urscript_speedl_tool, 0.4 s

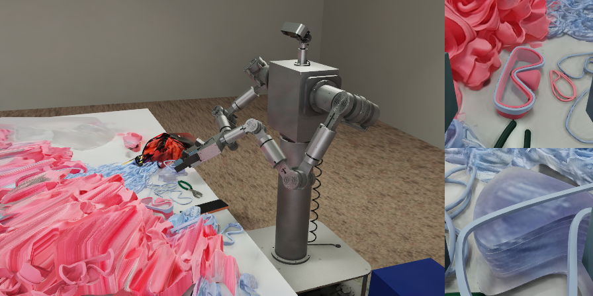R -218 806 1954, -86 50 -13, -15 0 99, 62. L -124 625 1596, -84 53 16, 19 1 98, 59. Camera 883, 0 34 94, 100 0 0

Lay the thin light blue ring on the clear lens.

speedl(in_tool([0.000, -0.005, -0.001, 0.00, 0.00, 0.00]), a=5) # right
rq_move(93) # right
speedl(in_tool([0.000, 0.000, 0.000, 0.00, 0.00, 0.00]), a=5) # left
rq_move(68) # left
